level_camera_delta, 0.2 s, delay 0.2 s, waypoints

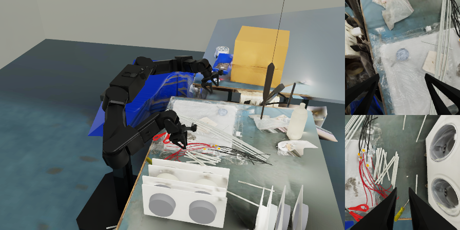R 59 998 1192, 43 90 -10, -24 1 -97, 25. L 265 994 1754, 44 86 -23, -47 0 -88, 99. Base. Camera 1176, 0 56 83, 100 0 0

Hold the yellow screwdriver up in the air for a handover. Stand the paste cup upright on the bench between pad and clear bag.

R470526510520516514510 L521521488498500500500
